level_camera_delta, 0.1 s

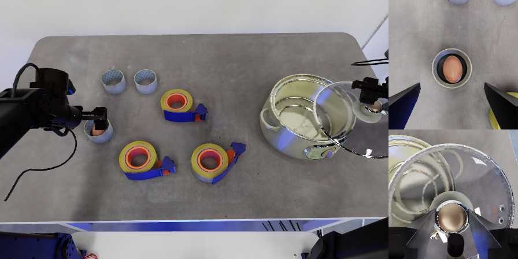R 438 466 344, 11 94 32, 95 0 -32, 46. L -314 574 359, 0 91 40, 100 0 2, 89. Camera 687, 0 86 51, 100 0 0

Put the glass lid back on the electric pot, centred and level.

R470502519499492500455 L500500500500500500501
